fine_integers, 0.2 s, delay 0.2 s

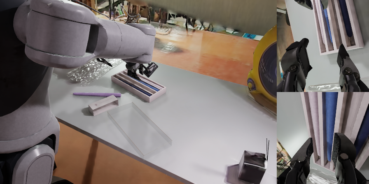R 557 -25 59, 42 -7 -90, -90 12 -43, 33. L 531 124 112, 24 -82 -53, -68 25 -69, 44. Camera -254 -623 665, 66 49 -57, 60 -80 0
55697,-2490,5883,-18484,21262,-4823,3325,53135,12396,11171,11430,-23453,14340,4422

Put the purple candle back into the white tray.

51869,-399,6653,-20134,20150,-4157,4038,53124,12377,11180,11445,-23471,14328,4431
